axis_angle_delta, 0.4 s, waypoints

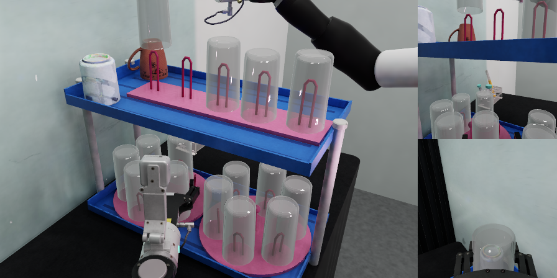R 661 -41 527, 58 82 0, 82 -58 0, 55. L 538 98 183, 49 -87 0, -87 -49 -1, 71. Camera 165 589 631, 44 -75 -49, -86 -50 0

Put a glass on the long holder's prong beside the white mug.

right position: 0.7 1.1 -4.8; rotation: 0.17 0.98 -0.08 0.4; gripper: 4.3
left position: 0.7 -1.4 -2.6; rotation: 0.02 0.10 0.99 2.9; gripper: 7.2
